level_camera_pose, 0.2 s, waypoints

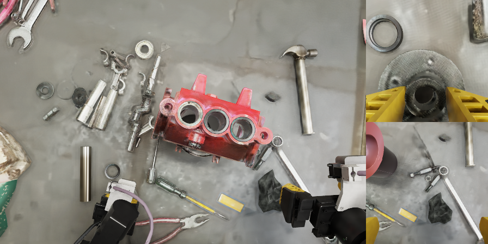R 280 494 -71, -3 89 45, 100 1 5, 94. L -106 773 -136, 8 92 38, 97 1 -24, 37. Camera 808, 7 99 10, 100 -7 0
R570623232497589545600501505094 L474693216508592538597501476037

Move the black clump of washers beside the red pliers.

L473697214508593537597501476022
